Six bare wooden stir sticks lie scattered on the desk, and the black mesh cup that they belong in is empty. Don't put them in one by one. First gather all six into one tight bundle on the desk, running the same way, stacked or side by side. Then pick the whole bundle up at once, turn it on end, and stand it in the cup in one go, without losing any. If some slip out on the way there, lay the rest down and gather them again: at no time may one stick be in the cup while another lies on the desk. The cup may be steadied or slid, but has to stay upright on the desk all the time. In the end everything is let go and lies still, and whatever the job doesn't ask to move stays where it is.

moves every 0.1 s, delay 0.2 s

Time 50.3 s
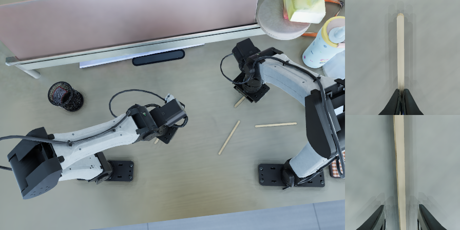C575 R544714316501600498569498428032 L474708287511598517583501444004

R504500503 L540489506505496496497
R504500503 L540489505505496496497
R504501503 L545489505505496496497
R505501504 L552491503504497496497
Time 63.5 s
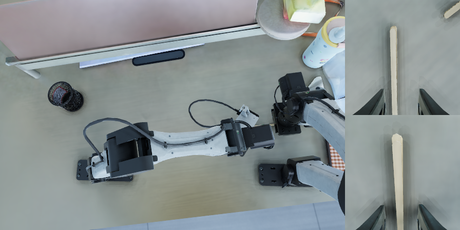C575 R569715289500600498507498400032 L530708279516596523584499445033

R500502500 L503490501
R500502500 L501497501
R500502500
R500502500
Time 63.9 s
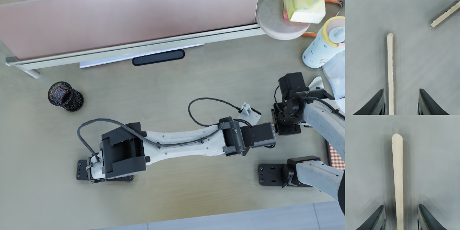C575 R569715289500600498507498400032 L532703279520595524583496445033

R500502500
R500502500
R500502500500500500468
R500502500500500500468
R501502497499500500489
R501502497
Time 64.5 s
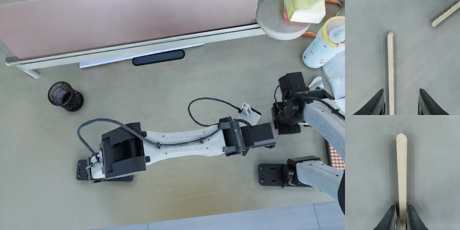C575 R569715290500600499507499400008 L531703279520595524583496445033

R501502497
R501502497
R501493497 L495499499
R501484497 L490498497
R498470498500498500496 L482495495499500501500
R493456507505495501496 L473495494
R491458515508494501496 L475499494498500503500
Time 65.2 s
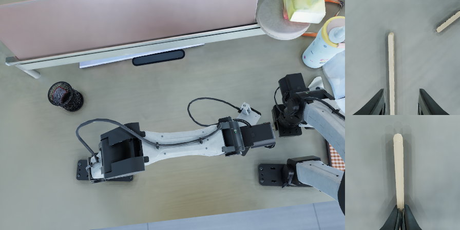C575 R570714286501600493507493400005 L531702279521595524583496445033

R484473509508488501496 L468500491498500504500
R478485500505482501496 L461500489497500505500
R483489499504486501496 L468501490497500504500
R483492497504485501496 L468499489497500503500
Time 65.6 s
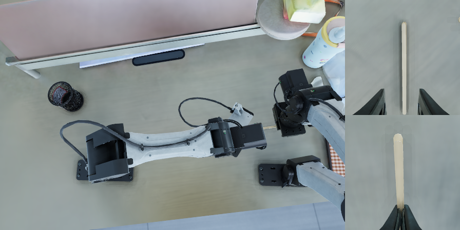C575 R567706286501600495515495401005 L523699278520595524584496445033

R480494494503482501496 L462501488496500504500
R483495494503485501496 L466504488496500504500
R483497492502484501496 L465502488496500504500
R481498488501482501496 L461503486496500504500
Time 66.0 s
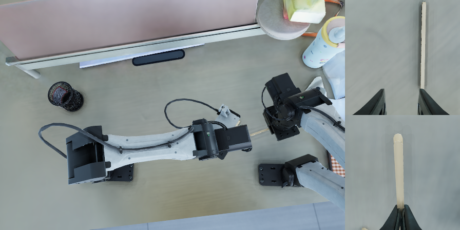C575 R561704284501600498533498405005 L513695275518596522583497445033

R484498490501485500496 L466505488496500504500
R483498490501485501496 L465504487496500504500
R480499489501482501496 L461505486496499505500
R484499491501485501496 L466507487496499505500
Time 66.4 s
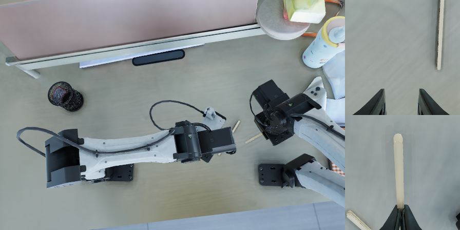C575 R555705281501600498549498413005 L504693273517596521583497445033

R483499489501484501496 L466506487496499503500
R480500488501482501496 L461508486496499504500
R483500490501485501496 L466509487496500504500
R482500491500485501496 L466508486496500504500
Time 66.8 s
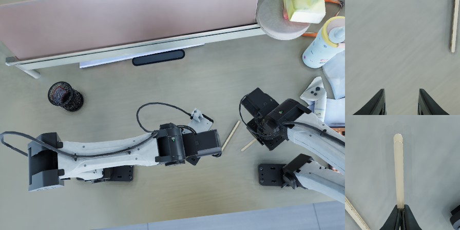C575 R550705277501600498564498423005 L493691270515597519583498445033

R480501490500483501496 L463510486496499505500
R481500492501485501496 L466510487496499505500
R479500499501489502496 L472510489497499504500
R476501504501492502496 L475511490497499505500
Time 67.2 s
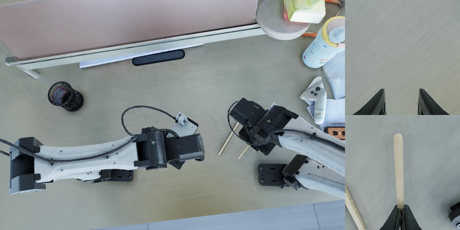C575 R545706273502600497576496435005 L483690268513598517583498445033

R475500507501493502496 L475512490496499505500
R475496508502494503496 L479512491496499505500
R476494510503496504496 L482512492497499504500
R478494510503497504496 L484512493497499505500
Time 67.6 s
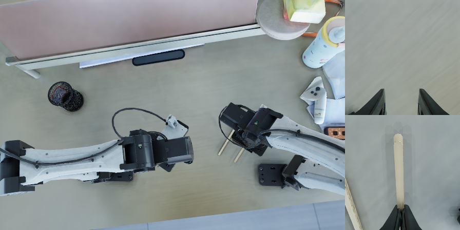C575 R541709273505600496581494442005 L477689266513598516583498445033

R480494511503498504496 L485512493497499505500
R480493511503499504496 L486512493497500504500
R480493511503499504496 L486512493497500504500
R480494510503499504496 L486512493497500504500
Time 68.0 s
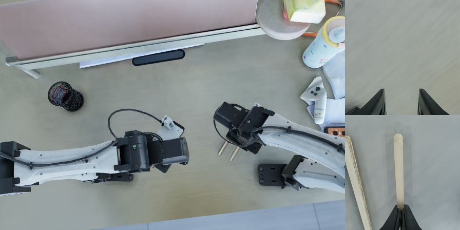C575 R537710274505600496582494444005 L474689265512598516583498445033

R482493509503499504496 L488512494498500505500
R485492508502499504496 L489512495498500505500
R486491507503499504496 L491512495498499505500
R487492506503499504496 L491512496498499505500
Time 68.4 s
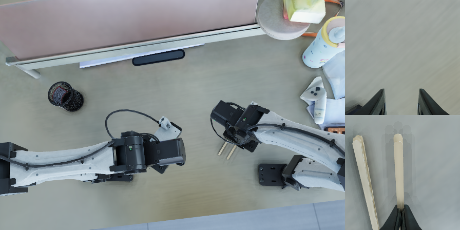C575 R535711276504600496583494444005 L473689264512598515583498445033

R487492506502499504496 L491512496498499504500
R488492506502499503496 L492512496498499504500
R490493505502499503496 L494509496498499503500
R495496502 L497505497
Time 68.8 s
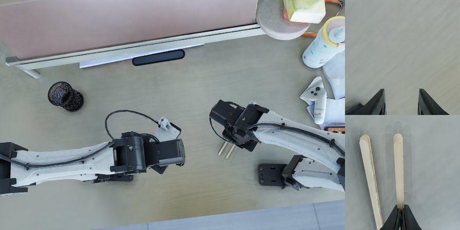C575 R534710277503600497583496444005 L471691264511598515583499445033

R498498500 L499504499
R498498501 L499503499
R498498501
hold
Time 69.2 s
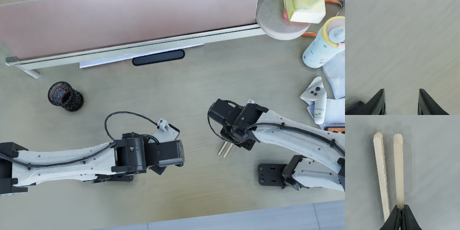C575 R532709277502600498583498445005 L470692263509599514584500445033

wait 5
R497500501
R494501503
R493502504
R493505503
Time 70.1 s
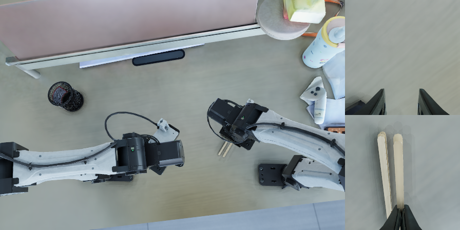C575 R531709278501600499583499445005 L470692263508599513584500446033

R496507501
R497508501
R498508500
R499509500
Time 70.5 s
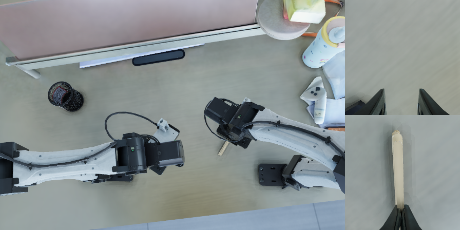C575 R529709279500600500584500445005 L470692263508599513584500446033

R501509499
R502509499
R503508498498501498496
R505508497498501497496
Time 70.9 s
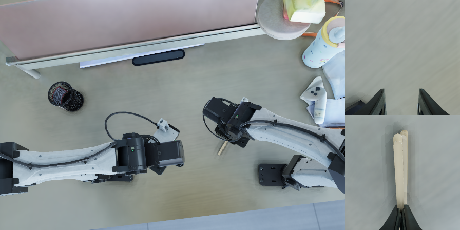C575 R528711280499600500584501446005 L470692263508599513584500446033

R505507497498501497496
R505506497498501498496
R504506497
R504506497
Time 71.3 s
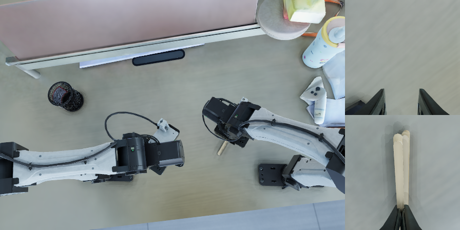C575 R528711280499600500584500446005 L470692263508599513584500446033

R504505497
R504504497
R504503497
R504503497
R503503497
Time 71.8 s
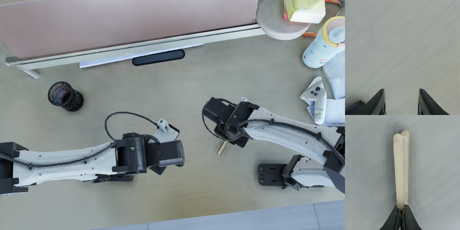C575 R528712280500600499584500446005 L470692263508599513584500446033

R502502498
hold
hold
hold
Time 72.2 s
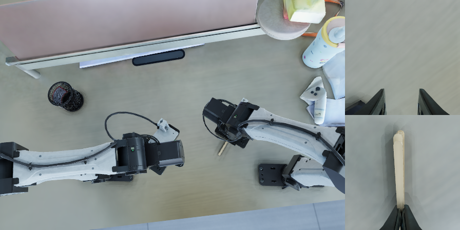C575 R529712279501600499584498446005 L470693263508599513584500446033

hold
hold
R500500500500501500529 L500500500500500500509
R500500500500501500529 L500500500500500500509
R500500500500500500519 L500500500500500500505
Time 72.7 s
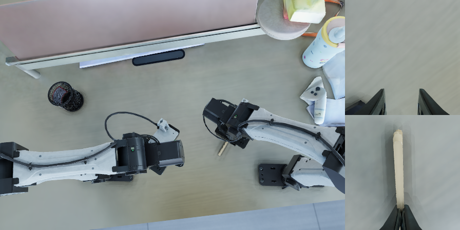C575 R529712279501600498584498445009 L470693263508599513584500446035

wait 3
R496493503502500502500
R492486506504500504500
R498473508504500505500
R503459511505500505500
R501460512506499506500
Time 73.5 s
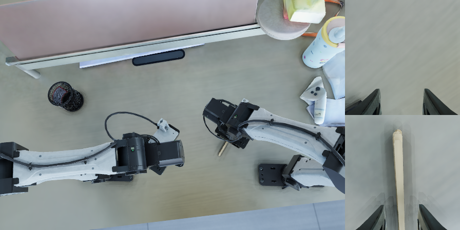C575 R529712279501600498583498445032 L470693263508599513584500446042

R509470516507498505500 L506500503
R524480514506498502500 L512501505499500501500
R536483513505497500500 L517501507
R529489508504496499500 L519496506
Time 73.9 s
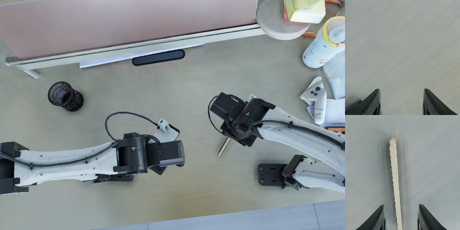C575 R532703281498600501582503443032 L470693263506599513584502445042

R532492506504495497500 L531492510499501495500
R538493507504495496500 L540493514498500495500
R546492508505495496500 L547495517498500496500
R533493507505494497500 L535495512498501496500
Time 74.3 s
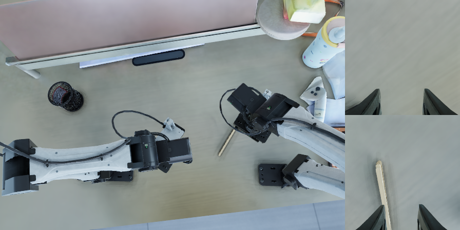C575 R542700283497600503581504441032 L474696265502599512584505446042

R533493505504493496500 L537494513498501496500
R537493505503494495500 L542494516498501496500
R544493506503494495500 L549496519498501497500
R534493505503493495500 L539496515498501497500
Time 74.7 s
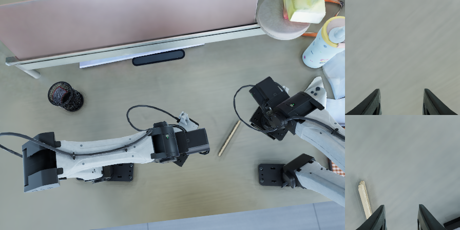C575 R553699285498600505580505441032 L484697269501600509584504446042

R535494504503492495500 L540496515498501496500
R538493504503493495500 L543496517498501497500
R544492504503493494500 L548497519497500497500
R534494502502492495500 L537498515498500498500
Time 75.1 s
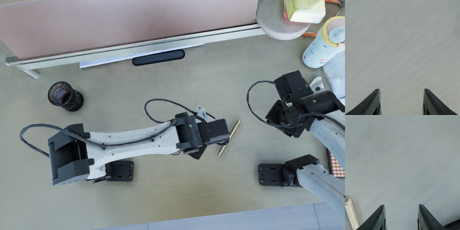C575 R565697287500600507580504440032 L496698273501600507584504446042

R534493502502491495500 L536497515497500498500
R537492503502492495500 L539496516497501498500
R541490505502492495500 L547499520497500497500
R531490505502491495500 L536499516498500498500
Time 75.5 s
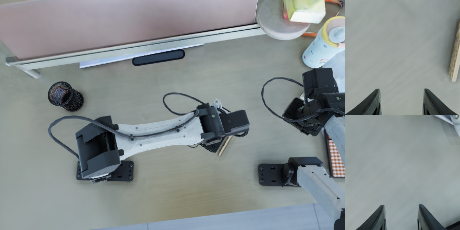C575 R577696288503600508579503439032 L507700277499600505584504446042

R530488508503491496500 L535499515498500498500
R532486511504492496500 L535497515498500498500
R532485513505493496500 L537498516498500497500
R527486513505493496500 L530499515498500498500
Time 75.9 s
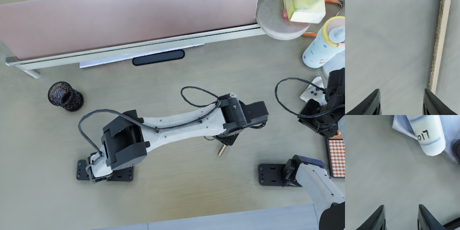C575 R587696287504600507580500440032 L518701282497600503584504446042

R521486511505493496500 L524498512498500497500
R518486511505494496500 L521497511499500497500
R517487511505495497500 L519497510499500497500
R515487511505496497500 L517498509499500497500
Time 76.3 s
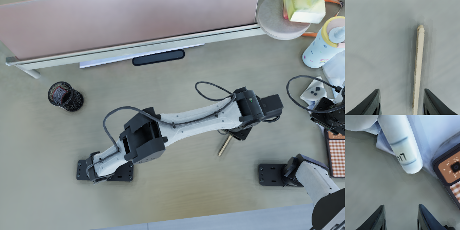C575 R595696288506600508581499442032 L526703285496600501584504446042

R514487511504496497500 L515499509
R513487511505496497500 L513498508
R513487511505497498500 L513497508
R513487510505497498500 L513497508499500498500
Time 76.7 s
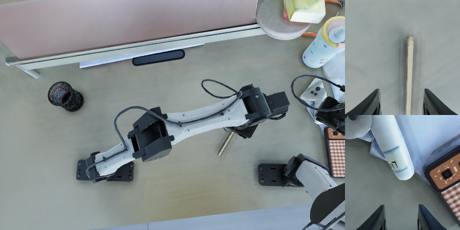C575 R598695288507599508582499443032 L530703286496600500584503446042

R510487510504497498500 L511498508
R507488510504497498500 L509499507
R506488510504497498500 L505498506
R505489509504498498500 L505497505
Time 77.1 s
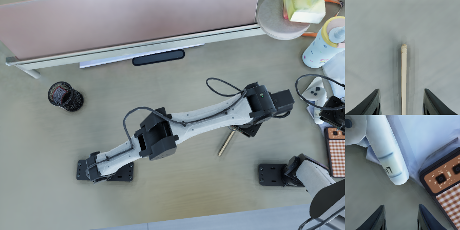C575 R600695289507599508582499443032 L533703287496600500584503446042

R505488509505498498500 L505497505
R505488509505498498500 L505496505
R504490507504498498500 L503498504
R502494504503499499500 L501500502
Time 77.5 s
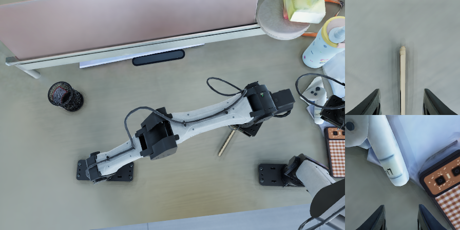C575 R601693290508599510583499444032 L534703288498600500584502446042

R501496502
R501497501
R501498501
hold
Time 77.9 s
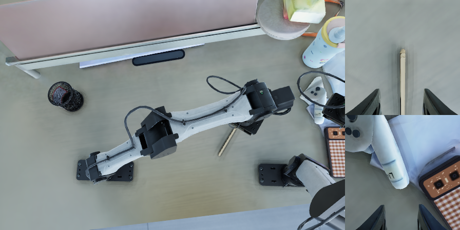C575 R602692291508599512583500445032 L534702288498600499584501446042

hold
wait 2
L499508500
L498516499
L495523498
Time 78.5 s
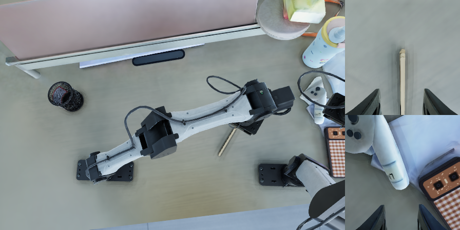C575 R602692291509599513583500445032 L534703288498600499584501446042

L493520498
L495512498
L496506499
L497501499
